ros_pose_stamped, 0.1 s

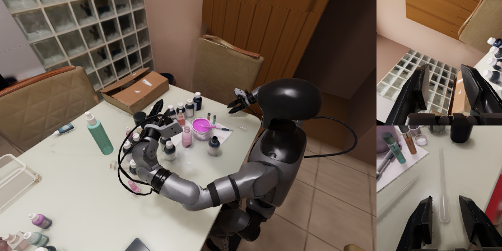R 268 -280 26, 63 50 -59, 62 -78 -1, 35. L 358 113 267, 34 -92 20, -27 -30 -91, 42. Camera 22 442 654, 41 -57 -72, -81 -59 0
right_pose: {position: {x: 0.2679, y: -0.2801, z: 0.0258}, orientation: {x: -0.843, y: -0.292, z: -0.425, w: 0.151}}
right_gripper: {position: 0.0351}
left_pose: {position: {x: 0.3578, y: 0.1131, z: 0.2666}, orientation: {x: 0.221, y: -0.591, z: 0.775, w: 0.005}}
left_gripper: {position: 0.0417}

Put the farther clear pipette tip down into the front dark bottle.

right_pose: {position: {x: 0.2714, y: -0.2775, z: 0.0167}, orientation: {x: -0.844, y: -0.292, z: -0.425, w: 0.150}}
right_gripper: {position: 0.0359}
left_gripper: {position: 0.0420}
